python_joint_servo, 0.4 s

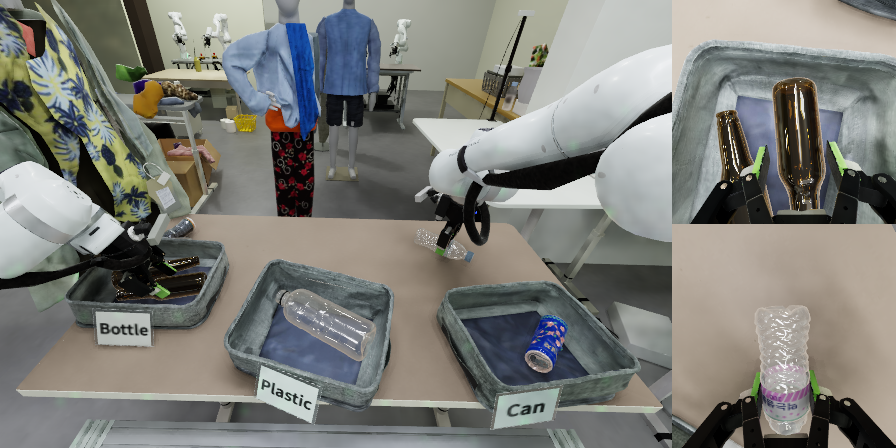R joints 37 23 -30 -110 22 131 -57, 624 -317 36, 4 10 -99, 80 -60 -3, 52. L joints 2 -6 12 -147 -41 135 120, 448 399 45, 12 -49 -87, -97 -24 1, 68. Camera -37 5 575, 82 -1 -58, 1 -100 3
right.servo_j([0.654, 0.403, -0.528, -1.918, 0.377, 2.289, -0.993])
right.gripper.move(0.052)
left.servo_j([0.026, -0.108, 0.201, -2.559, -0.715, 2.357, 2.094])
left.gripper.move(0.068)

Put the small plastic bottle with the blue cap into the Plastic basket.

right.servo_j([0.780, 0.191, -0.542, -1.970, 0.187, 2.156, -0.828])
right.gripper.move(0.012)
left.servo_j([0.088, -0.163, 0.206, -2.429, -0.516, 2.258, 1.733])
left.gripper.move(0.076)
